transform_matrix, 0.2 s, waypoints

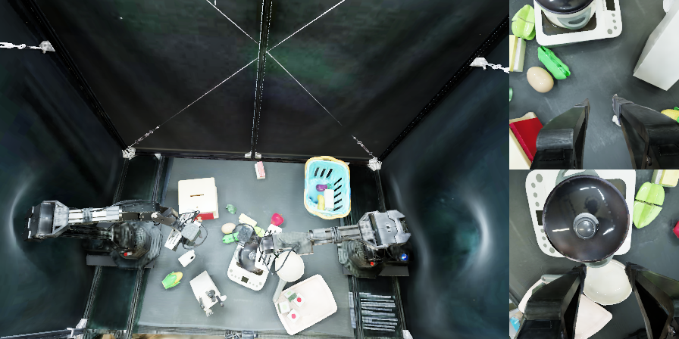R -40 -51 166, 5 12 -99, 93 -36 1, 39. L -6 195 156, -25 -56 -79, -91 42 -1, 24. Camera -232 29 1236, 44 -3 -90, 3 -100 5
right matrix: 0.359 0.932 0.055 -0.040 0.924 -0.363 0.120 -0.051 0.132 0.008 -0.991 0.166; gripper: 0.039
left matrix: -0.335 -0.908 -0.251 -0.006 -0.716 0.419 -0.559 0.195 0.613 -0.007 -0.790 0.156; gripper: 0.024

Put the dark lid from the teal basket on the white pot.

right matrix: 0.317 0.944 0.094 -0.039 0.901 -0.331 0.281 -0.086 0.296 -0.004 -0.955 0.185; gripper: 0.040
left matrix: -0.335 -0.908 -0.251 -0.006 -0.715 0.419 -0.559 0.196 0.613 -0.008 -0.790 0.156
